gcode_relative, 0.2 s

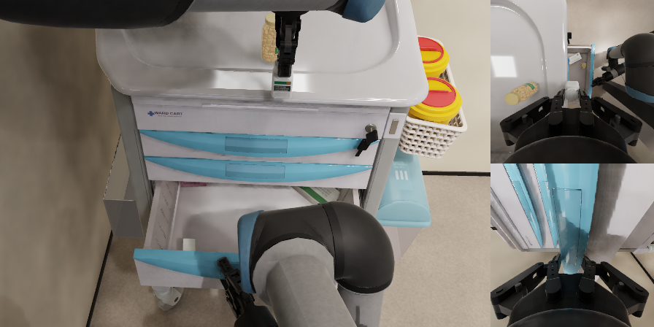R 455 65 -297, 86 51 1, 1 0 -100, 40. L 620 -29 110, 0 0 -100, -100 -1 0, 29. Camera -126 7 703, 66 2 -75, 5 -100 1

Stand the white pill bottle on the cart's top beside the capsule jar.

T1 G91 G1 X0.0 Y0.0 Z0.0 A0.0 B0.0 C0.0 S0.8
T2 G91 G1 X50.0 Y-19.5 Z0.0 A0.0 B0.0 C0.0 S0.0
